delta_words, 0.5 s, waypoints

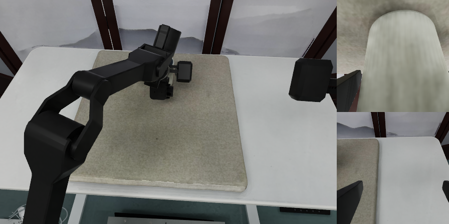R 290 282 279, 8 62 78, 100 -1 -9, 86. L -17 512 533, 4 72 69, -100 -1 7, 85. Camera 609, 1 81 58, 100 -1 0

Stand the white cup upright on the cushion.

R tipaway 0 L left 2 up 26 near 28 tipaway 0 open 1
